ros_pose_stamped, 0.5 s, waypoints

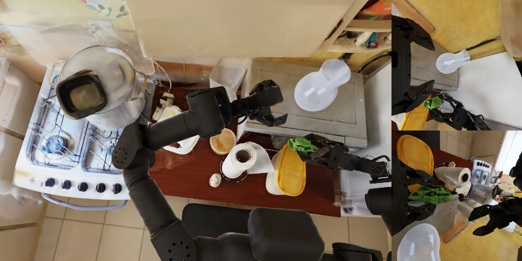R 387 -161 350, 37 70 -61, 91 -16 37, 44. L 512 -69 450, 43 -78 -46, -90 -38 -20, 92. Camera 123 197 1244, 29 4 -96, 12 -99 0
right_pose: {position: {x: 0.3873, y: -0.1609, z: 0.3504}, orientation: {x: -0.634, y: -0.635, z: -0.423, w: 0.128}}
right_gripper: {position: 0.0442}
left_pose: {position: {x: 0.5117, y: -0.0692, z: 0.4504}, orientation: {x: 0.680, y: -0.516, z: 0.475, w: 0.211}}
left_gripper: {position: 0.0923}

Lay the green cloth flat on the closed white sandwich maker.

right_pose: {position: {x: 0.4293, y: -0.0049, z: 0.3604}, orientation: {x: -0.634, y: -0.649, z: -0.407, w: 0.109}}
right_gripper: {position: 0.0336}
left_pose: {position: {x: 0.4457, y: 0.0640, z: 0.4304}, orientation: {x: 0.610, y: -0.672, z: 0.399, w: 0.130}}
left_gripper: {position: 0.0817}
